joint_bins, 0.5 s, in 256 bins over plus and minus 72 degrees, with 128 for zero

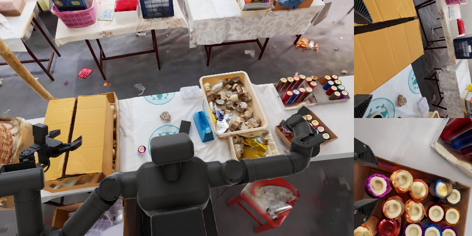R joints 79 -91 -50 -66 -135 26 -28, 340 -766 54, 25 -38 -89, -83 -56 0, 59. L joints 63 49 118 -137 82 75 -41, 270 439 424, 75 -29 -59, -38 -93 -2, 108. Camera -193 -15 1288, 49 -3 -87, -10 -99 -2

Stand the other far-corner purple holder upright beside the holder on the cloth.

131 125 131 131 125 125 132 139 128 128 128 128 128 128 128 255
